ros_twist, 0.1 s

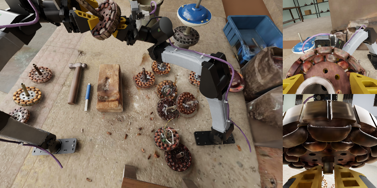R 350 73 414, -14 91 38, 98 9 15, 12. L 335 113 474, 8 -100 -5, -99 -8 -14, 54. Camera -82 -3 716, 45 -4 -89, -6 -100 2

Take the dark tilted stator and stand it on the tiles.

right_twist: {linear: {x: 0.000, y: 0.000, z: 0.000}, angular: {x: 0.00, y: 0.00, z: 0.00}}
right_gripper: {position: 0.000}
left_twist: {linear: {x: 0.000, y: 0.000, z: 0.003}, angular: {x: 0.00, y: 0.00, z: 0.00}}
left_gripper: {position: 0.054}
